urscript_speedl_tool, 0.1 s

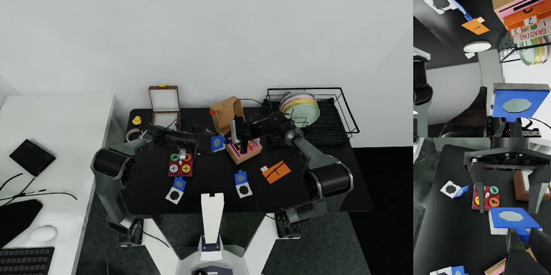R 71 785 456, -72 68 10, -4 -18 98, 15. L 12 825 461, 90 42 8, -1 -17 99, 76. Camera 1078, -1 86 51, 100 1 0

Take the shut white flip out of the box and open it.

speedl(in_tool([0.000, 0.000, 0.000, 0.00, 0.00, 0.00]), a=5) # right
rq_move(255) # right
speedl(in_tool([-0.001, 0.003, 0.006, 0.00, 0.00, 0.00]), a=5) # left
rq_move(56) # left
